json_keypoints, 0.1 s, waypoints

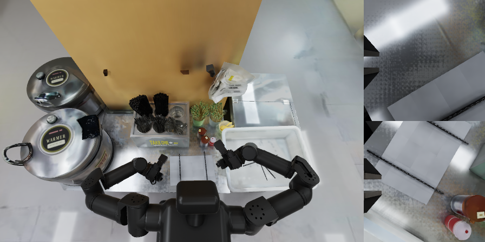R 304 -175 187, 11 20 -97, 56 -82 -10, 16. L 229 224 69, -1 -2 -100, -46 -89 2, 16. Camera 13 38 1380, 44 2 -90, 2 -100 -2
{"right": {"points": [290.8, -198.6, 304.1, 294.1, -159.7, 189.2, 314.4, -189.7, 185.4]}, "left": {"points": [230.0, 225.9, 189.3, 220.6, 207.5, 69.7, 237.3, 239.6, 68.9]}}

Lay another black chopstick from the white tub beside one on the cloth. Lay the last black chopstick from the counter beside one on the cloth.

{"right": {"points": [315.7, -315.0, 315.3, 313.3, -288.0, 196.9, 347.2, -303.1, 198.6]}, "left": {"points": [272.7, 340.7, 178.1, 257.6, 328.7, 58.2, 287.0, 351.7, 58.0]}}
